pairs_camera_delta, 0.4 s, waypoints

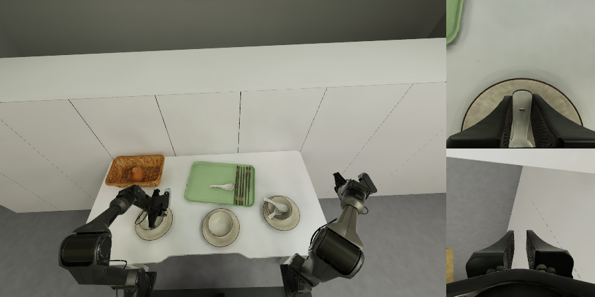R 503 190 838, 33 25 91, -28 -90 35, 14. L -268 293 901, 31 56 77, 6 80 -60, 15. Camera 987, -3 -65 -76

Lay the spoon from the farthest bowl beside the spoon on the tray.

R: position x=+0 y=+0 z=+0 rotation rx=+0.0 ry=+0.0 rz=-0.1 grip=-1 | L: position x=+14 y=-35 z=-24 rotation rx=-1.2 ry=-9.3 rz=-7.6 grip=-15
